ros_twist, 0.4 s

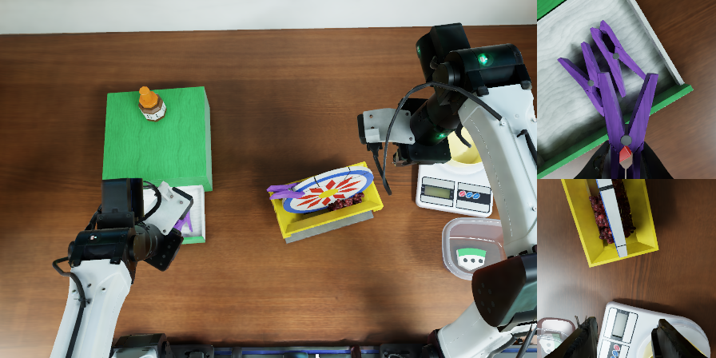R 333 -175 217, 2 17 -99, 100 2 3, 30. L 224 240 92, 30 -11 -95, -48 -87 -5, 18. Camera 28 40 906, 35 1 -94, -1 -100 -1

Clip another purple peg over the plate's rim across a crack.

right_twist: {linear: {x: 0.000, y: 0.000, z: 0.000}, angular: {x: 0.00, y: 0.00, z: 0.00}}
right_gripper: {position: 0.030}
left_twist: {linear: {x: -0.101, y: -0.204, z: -0.056}, angular: {x: 0.00, y: 0.05, z: -1.52}}
left_gripper: {position: 0.013}
